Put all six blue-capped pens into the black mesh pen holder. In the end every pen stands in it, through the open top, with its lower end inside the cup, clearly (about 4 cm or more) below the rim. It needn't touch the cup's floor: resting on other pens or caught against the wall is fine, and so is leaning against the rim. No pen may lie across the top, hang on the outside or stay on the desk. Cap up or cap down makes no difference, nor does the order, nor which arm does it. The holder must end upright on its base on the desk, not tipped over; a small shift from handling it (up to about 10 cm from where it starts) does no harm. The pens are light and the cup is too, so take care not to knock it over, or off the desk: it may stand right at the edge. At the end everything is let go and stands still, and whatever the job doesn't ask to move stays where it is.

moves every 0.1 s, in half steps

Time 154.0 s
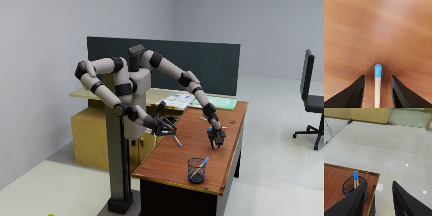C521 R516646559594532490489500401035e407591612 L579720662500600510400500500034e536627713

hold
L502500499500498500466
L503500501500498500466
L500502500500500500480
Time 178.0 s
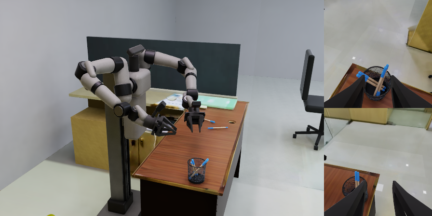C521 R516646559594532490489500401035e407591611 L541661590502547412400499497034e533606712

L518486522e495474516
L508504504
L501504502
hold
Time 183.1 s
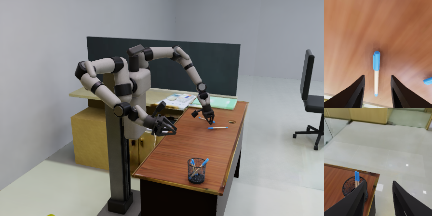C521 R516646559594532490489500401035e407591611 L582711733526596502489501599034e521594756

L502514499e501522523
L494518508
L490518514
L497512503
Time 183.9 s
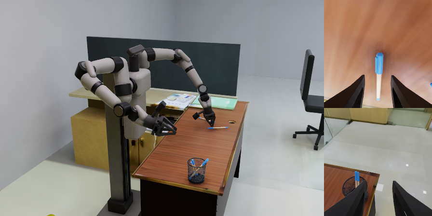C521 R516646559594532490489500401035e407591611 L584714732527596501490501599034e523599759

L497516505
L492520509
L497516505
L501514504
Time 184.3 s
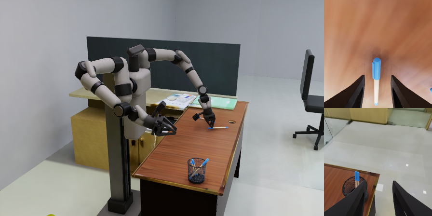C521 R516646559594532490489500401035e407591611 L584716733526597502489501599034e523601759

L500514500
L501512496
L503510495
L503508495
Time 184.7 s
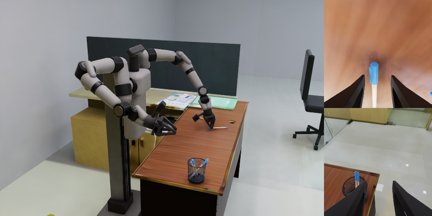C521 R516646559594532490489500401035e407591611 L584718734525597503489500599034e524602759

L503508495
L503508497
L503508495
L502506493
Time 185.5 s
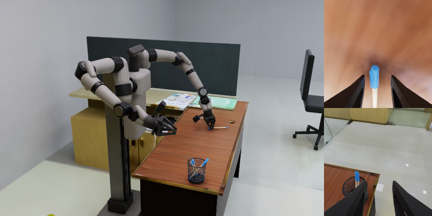C521 R516646559594532490489500401035e407591611 L584720734526597503489500599034e524603759

hold
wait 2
L499502498500500500466
L499502498500500500466
L499500498500500500480
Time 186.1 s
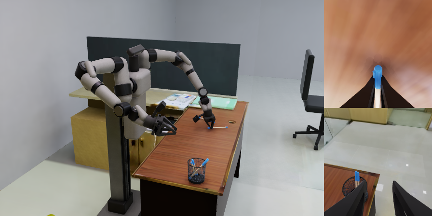C521 R516646559594532490489500401035e407591611 L584720734526597503489500599007e524603759

L500500500500500500494
L501500502500500500494
L500500500500500500494
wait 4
L493472498
L485442494
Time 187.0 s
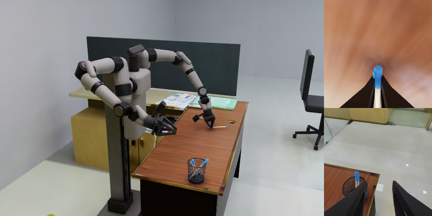C521 R516646559594532490489500401035e407591611 L583717733526597502490501599007e523601759

L480408496
L478394503
L477398474
L481408443
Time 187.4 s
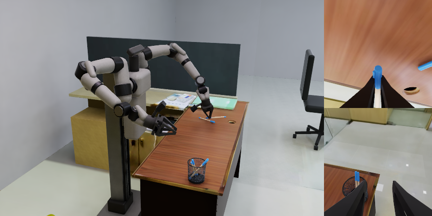C521 R516646559594532490489500401035e407591611 L579698729526596503488500599007e514589763

L485448452
L496480482
L496502508
L496504508
L496504506
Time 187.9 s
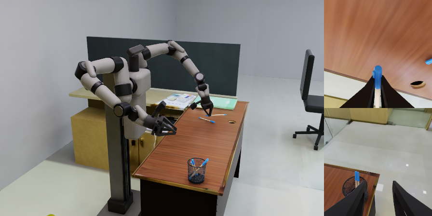C521 R516646559594532490489500401035e407591611 L578693724527596502490501599007e513586763

L496504506
L495504504
hold
hold
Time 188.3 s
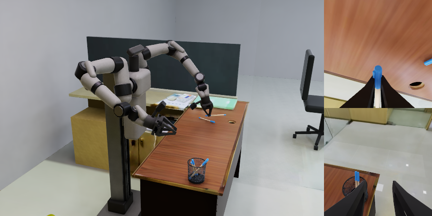C521 R516646559594532490489500401035e407591611 L578693724526596502490501599007e513586762

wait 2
L504498492498500501494e503500497
L515492468493498498494e510502491
L533484434485494492494e518504479
L548474394477490488494e527506468
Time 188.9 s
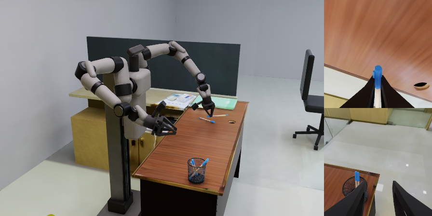C521 R516646559594532490489500401035e407591611 L581692717528596498485507599007e515587760

L555466364470488486494e535508459
L556458341463484489494e540512449
L550452324457480491494e542514440
L544446311456476493494e544518433
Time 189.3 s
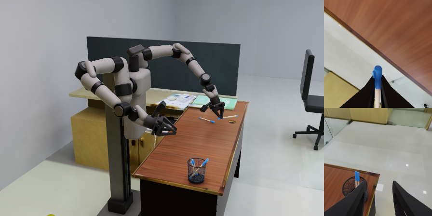C521 R516646559594532490489500401035e407591611 L593683686536590478472533590007e523589750

L530444301453474498494e543522425
L516444297451470505494e539526418
L498446305451468512494e534528416
L479450311454466519494e528530413
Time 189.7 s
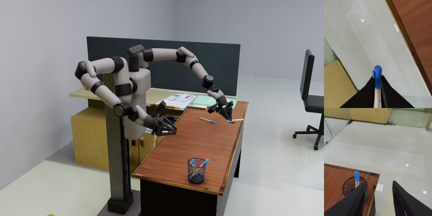C521 R516646559594532490489500401035e407591611 L596672651540582459453556568007e529594736

L460458324458464526494e522530411
L442466336462466533494e515532411
L422476351469468542494e508530413
L407482368475470546494e503528417
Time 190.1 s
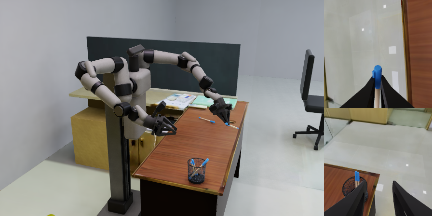C521 R516646559594532490489500401035e407591611 L584664615530579447422552533007e533600717

L393486383482474548494e496526423
L385488399486480549494e492524429
L382488416493484549494e490520436
L386490434498488545494e488518443
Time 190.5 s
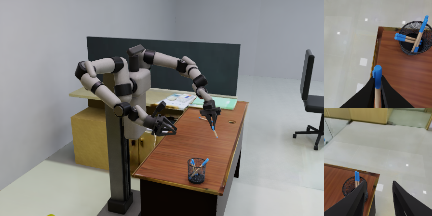C521 R516646559594532490489500401035e407591611 L561661597509582443404523517007e531605704

L396488445500492538494e487514454
L411488459500496532494e488510462
L434488473501498523494e491506473
L464492486502498512494e495504485
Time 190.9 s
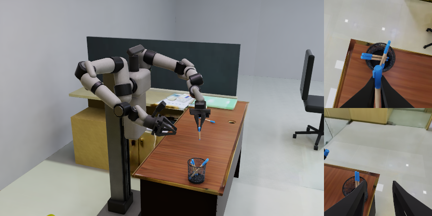C521 R516646559594532490489500401035e407591611 L544659589493582443401502515007e529606697

L488498495e498502494
hold
L505500503
L505498503
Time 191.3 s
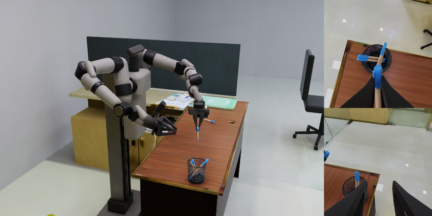C521 R516646559594532490489500401035e407591611 L543659589492582443401500515007e529607696

L504498501
hold
hold
hold
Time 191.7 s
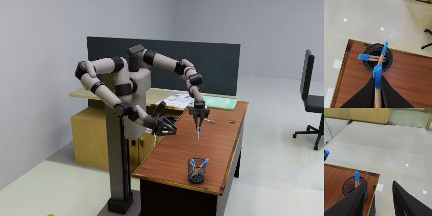C521 R516646559594532490489500401035e407591611 L543659589493582444401501514007e529607696

hold
L498492473490500501494
L496488449478500503494
L493486439470500504494
L493490446468500506494
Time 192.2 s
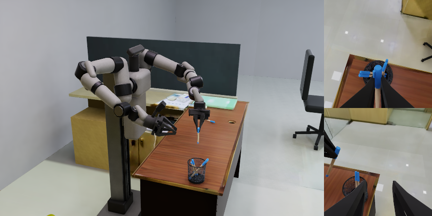C521 R516646559594532490489500401035e407591611 L543656580491572432401501513007e530611695

L498496461466500505494
L500504475464500505494
L503520495464502505494
L511538509468500504494
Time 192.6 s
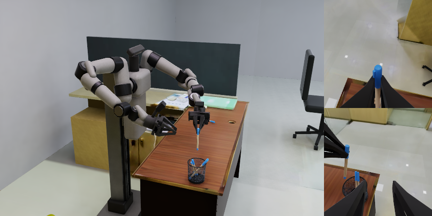C521 R516646559594532490489500401035e407591611 L542656574488552415401501514007e532622699

L514556510482498504494
L507564502494498502494
L499562496
L495562497
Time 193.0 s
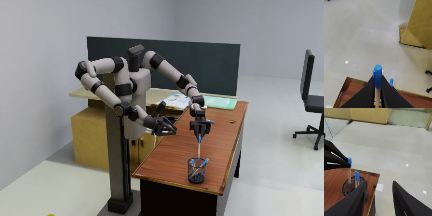C521 R516646559594532490489500401035e407591611 L544669575489547413401501512007e533631702

L496564501
L499564503
L497564503
L495564504
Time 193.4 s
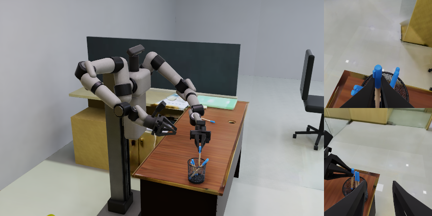C521 R516646559594532490489500401035e407591611 L545680576490548413401501512007e532636701

L492536502501504502516
L491512499500504500516
L492496496497502499513
L492494496
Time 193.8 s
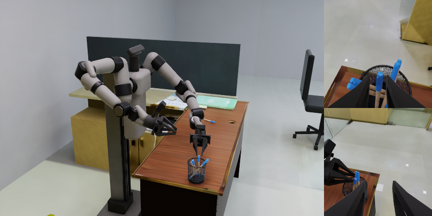C521 R516646559594532490489500401035e407591611 L545686577489548413401500512021e531638701

L496496499
hold
hold
L499468511500502500514
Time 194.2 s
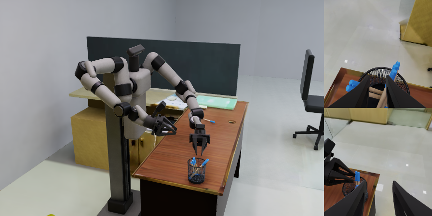C521 R516646559594532490489500401035e407591611 L544685576489547413401500513021e531638701

L501436523500502500514
L512412542502500499508
L523408558
L525416572
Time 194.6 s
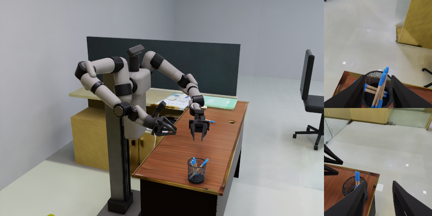C521 R516646559594532490489500401035e407591611 L543669582486547413401499515034e535631710

L525420578
L521458552
L518490522
L506510506
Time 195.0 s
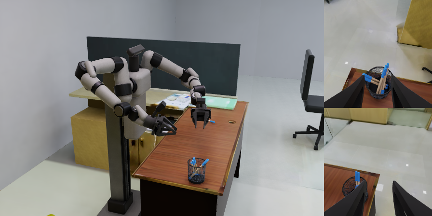C521 R516646559594532490489500401035e407591611 L546657592488547412401501515034e538624719

L503508503
L503506503
L503506503
L501506502
hold
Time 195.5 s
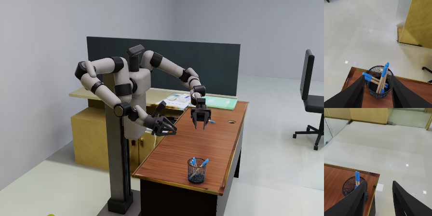C521 R516646559594532490489500401035e407591611 L546658592488547413401501514034e538624719

hold
hold
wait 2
L518520515506498498500e500500506
L562574560526494496500e501496523
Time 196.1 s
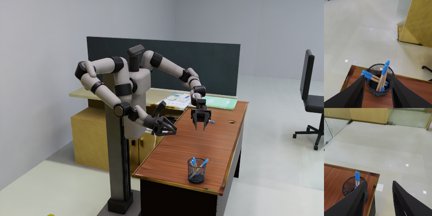C521 R516646559594532490489500401035e407591611 L546659593488548413401500514034e538624719

L623644632553486495500e503488543
L678688722575476499500e501478563
L622614660548482499500e500484546
L626600709554476503500e498478551
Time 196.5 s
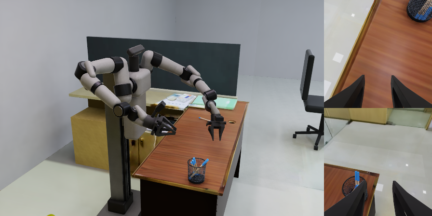C521 R516646559594532489489500401035e407591611 L574692630498581442400497499034e538622730

L630608811576466513500e493470563
L611582756559468508500e494478552
L594550798557456513500e488476561
L547520840563446525500e485468562
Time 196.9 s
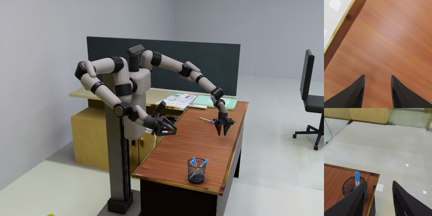C521 R516646559594532490489500401035e407591611 L591707678498597477403492477034e537618739

L543508768549454514500e486474549
L521480767542450512500e481474552
L480460745537448517500e481472546
L475450760538442515500e477472547
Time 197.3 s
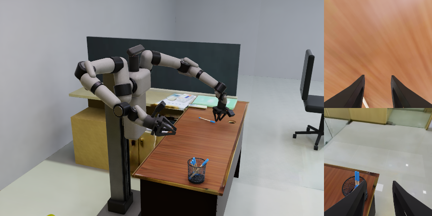C521 R515646558594532489488500401035e407591611 L594705744485598514424497436034e533613749

L480458677525458506500e484480535
L493480555507486502500e494492513
L500496487
L501498485
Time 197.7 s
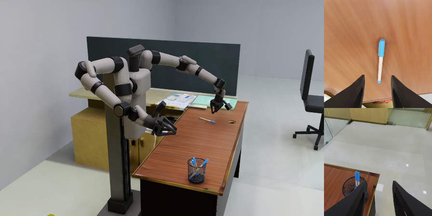C521 R516646558594532490489500401035e407591611 L591702761480596519433501426034e531611754

L505496490
L504498492
L503498491
L503498495
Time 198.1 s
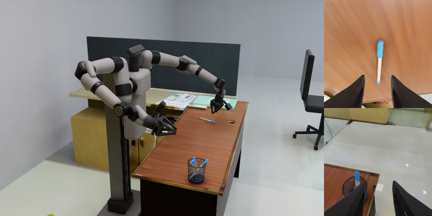C521 R516646558594532490489500401035e407591611 L591702761480596519433501426034e531611754

L503498495
L503498495
L503498497
hold
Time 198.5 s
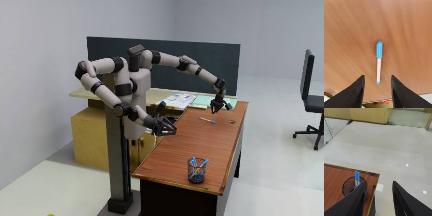C521 R516646558594532490489500401035e407591611 L592702760480596519433501426034e531611754

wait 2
L500504500
L498508501
L498512501
L495516504
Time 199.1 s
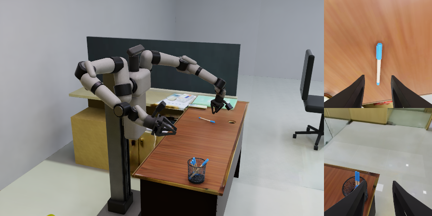C521 R516646558594532490489500401035e407591611 L592702760481596518432500426034e531611754

L495516504
L495516504
L497516503
L497516503
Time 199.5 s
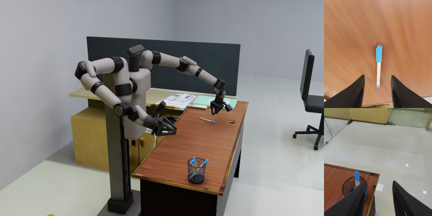C521 R516646558594532490489500401035e407591611 L592704760481596518432501426034e532612754

L496516501
L496516501
L495516504
L495512504
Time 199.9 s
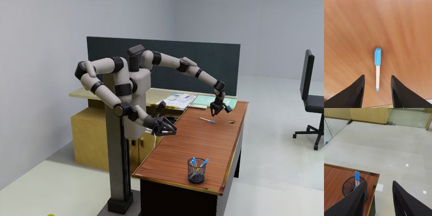C521 R516646558594532490489500401035e407591611 L591706760481596518432500427034e532614754

L495512504
L497512505
L495514504
L496516506
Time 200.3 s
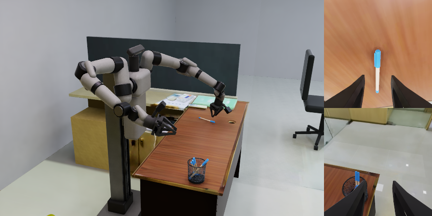C521 R516646558594532490489500401035e407591611 L591708760481596518432500427034e532614754

L495516504
L496516506
L495516504
L497514505
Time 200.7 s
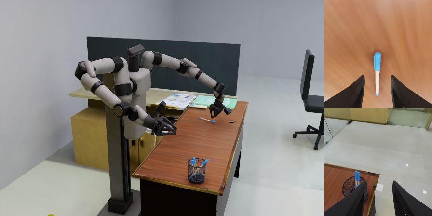C521 R516646558594532490489500401035e407591611 L591710760481596518432500427034e532616754

L495514504
L495514504502502499500
L495516504
L495512504
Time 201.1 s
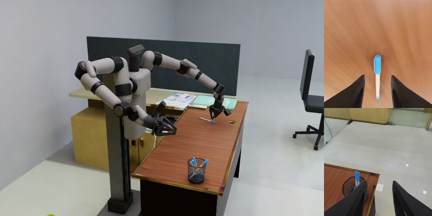C521 R516646558594532490489500401035e407591611 L590712760481596519431501427034e532617754

L496512506
L496512506
L496514506
L494516506
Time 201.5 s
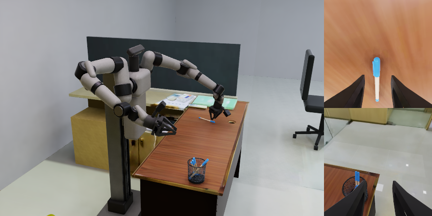C521 R516646558594532490489500401035e407591611 L590714760481596519431501428034e532618754

L496516506
L496516506
L496514506
L496514506
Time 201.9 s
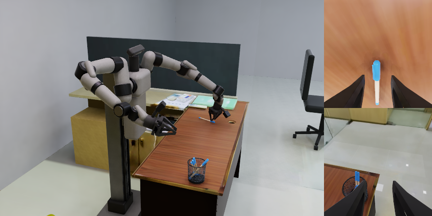C521 R516646558594532490489500401035e407591611 L590716761481596519431501428034e532619754

L496516506
L496516506
L496516506
L495510504
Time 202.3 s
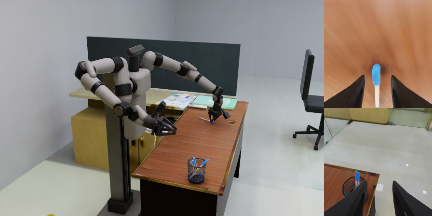C521 R516646558594532490489500401035e407591611 L589718761481596519431501428034e533620754

L496508506
L496508506
L496510506
L496510506
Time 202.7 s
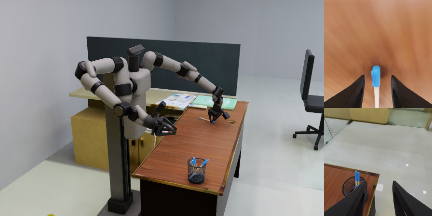C521 R516646558594532490489500401035e407591611 L589718761481596519431501428034e533621754

L497510503
L497510505
L497510505
L497510505
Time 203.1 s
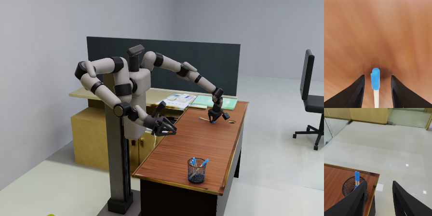C521 R516646558594532490489500401035e407591611 L589719761481596519431500428034e533621754

L499508503
L499508503
L497508503
L500500500
hold
L498500501
hold
